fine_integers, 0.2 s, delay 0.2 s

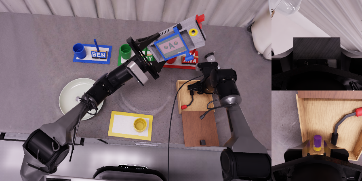R 443 -316 49, 20 -12 -97, -7 99 -13, 33. L 477 -95 304, 47 -79 40, 41 60 69, 70. Camera 152 -26 762, 35 1 -94, 5 -100 1
44251,-31558,4930,-1158,29401,-1830,3329,47730,-9459,30401,9356,6842,-1627,6995

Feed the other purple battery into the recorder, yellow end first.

44569,-31684,2155,-1160,29550,-1768,3408,47737,-9447,30420,9336,6854,-1646,2893
